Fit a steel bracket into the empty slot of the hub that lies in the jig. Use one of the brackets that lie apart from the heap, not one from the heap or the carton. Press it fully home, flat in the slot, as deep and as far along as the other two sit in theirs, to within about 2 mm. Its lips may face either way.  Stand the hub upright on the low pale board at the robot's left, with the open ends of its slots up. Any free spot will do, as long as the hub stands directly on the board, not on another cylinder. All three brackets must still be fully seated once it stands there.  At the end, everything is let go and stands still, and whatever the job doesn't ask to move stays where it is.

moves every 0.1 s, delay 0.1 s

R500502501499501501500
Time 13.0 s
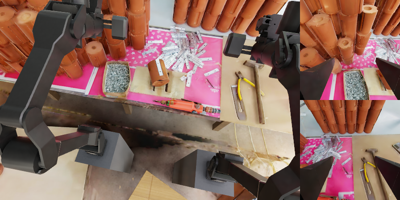C565 R581598349516565575598501478087 L464596370512563577599502483086

R499507505498503503500
R499514509496506506500
R498521514493508509500
R498528516491511511500
R496534518489514512500
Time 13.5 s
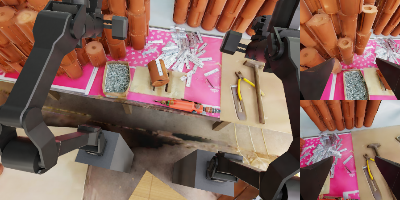C565 R580605353517572568595507469087 L464596370512563577599502483086

R495539519488517512500
R493542519488519511500
R493546518488520509500
R492548516488520508500
R491548513488521506500
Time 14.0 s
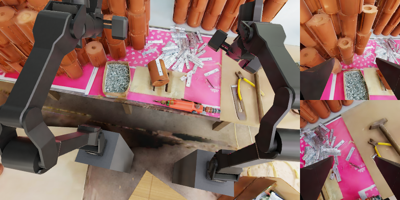C565 R577626361521587545578513439087 L464596370512563577599502483086

R490547510489520504500
R490544508490519502500
R491541505492517500500
R493535503493515499500
R493529502495512498500
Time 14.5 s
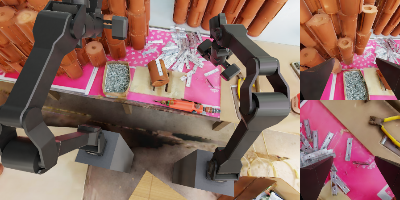C565 R573649364530593520553501415087 L464596370512563577599502483086

R495520502497509498500
R497512501498505499500
R498504501
hold
hold
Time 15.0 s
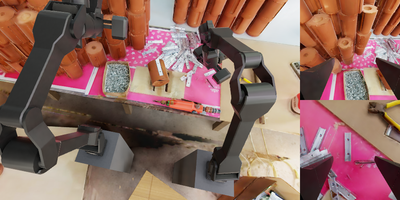C565 R571656364534593512544496410087 L464596370512563577599502483086

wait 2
L503502501498500499500
L510507502494500497500
L520515503489499494500
L529521503483498492500
L536527501478497492500
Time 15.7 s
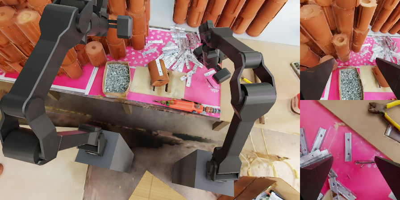C565 R571656364534593512544496410087 L469600371515570570599495484086

L542532498474495493500
L546536493472493495500
L547537488472492497500
L546538483472491500500
L543536479474490504500
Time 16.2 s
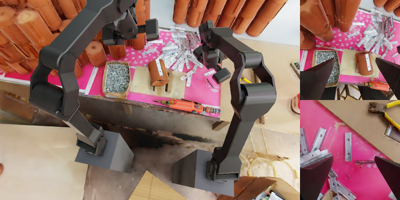C565 R571656364534593512544496410087 L491617368515593534599483501086

L538533477477489507500
L532529477480490508500
L525524479484492508500
L518518484489494507500
L511509490494496504500
